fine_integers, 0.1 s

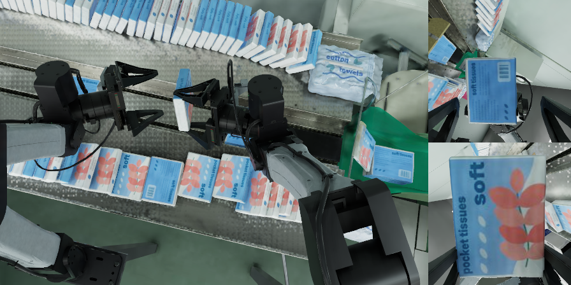R 344 91 259, 7 96 -26, -49 -19 -85, 83. L 365 162 252, 50 -85 -18, 49 11 86, 98. Camera 119 -24 901, 26 6 -96, 23 -97 0
34409,9088,25890,-17678,5143,3008,8302,36516,16215,25222,15189,8661,215,9820

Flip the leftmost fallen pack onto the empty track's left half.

34132,9155,27530,-16925,4528,3257,7027,36372,15834,25724,14990,8281,194,9820
